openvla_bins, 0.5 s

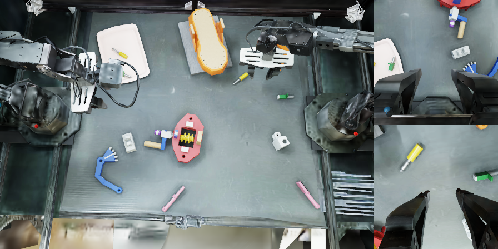R 233 -151 928, 6 32 95, 99 11 -10, 36. L -219 -75 788, 32 27 91, -3 96 -27, 45. Camera 937, 1 -28 -96

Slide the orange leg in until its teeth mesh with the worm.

169 90 145 129 127 144 136 128 128 128 128 128 128 167
